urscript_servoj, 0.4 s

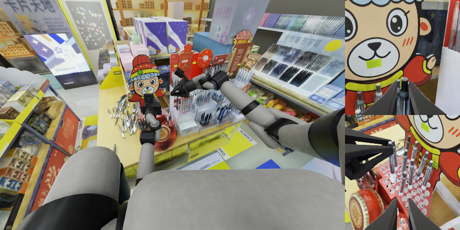R joints -34 25 -28 -102 16 36 -58, 579 46 332, 12 84 -53, 99 -15 -1, 11. L joints 27 2 -8 -133 -9 11 -1, 567 155 303, 99 -1 10, -1 -100 0, 12. Torso joints 709. Base. Camera 64 63 676, 71 -3 -71, -2 -100 2
servoj([-0.5870, 0.4413, -0.4947, -1.7781, 0.2727, 0.6276, -1.0089]) # right
rq_move(225) # right
servoj([0.4750, 0.0304, -0.1339, -2.3200, -0.1588, 0.1950, -0.0163]) # left
rq_move(222) # left
set_torso([0.709])
set_base([0.000, 0.000, 0.0000])

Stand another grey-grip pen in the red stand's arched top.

rq_move(224) # right
servoj([0.4825, 0.0304, -0.1283, -2.2936, -0.1589, 0.1637, -0.0168]) # left
rq_move(255) # left
set_base([0.000, 0.000, 0.0004])
